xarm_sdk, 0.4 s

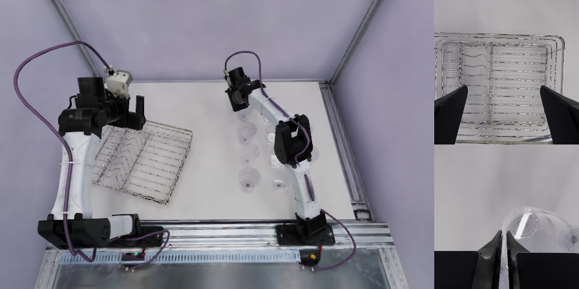R 520 -82 93, 55 14 -82, 33 -94 6, 6. L 317 284 308, 72 -19 -67, -26 -97 -1, 89. Camera -177 5 960, 51 0 -86, -1 -100 -1
right.set_servo_cartesian([519.7, -81.7, 93.0, 175.6, -34.4, 22.0])
right.set_gripper_position(59)
left.set_servo_cartesian([316.8, 284.3, 308.3, -178.9, -48.3, -16.0])
left.set_gripper_position(842)

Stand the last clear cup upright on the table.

right.set_servo_cartesian([519.2, -81.1, 76.8, 175.8, -33.3, 21.9])
right.set_gripper_position(0)
left.set_servo_cartesian([316.9, 284.2, 308.2, -178.9, -48.3, -16.0])
left.set_gripper_position(846)
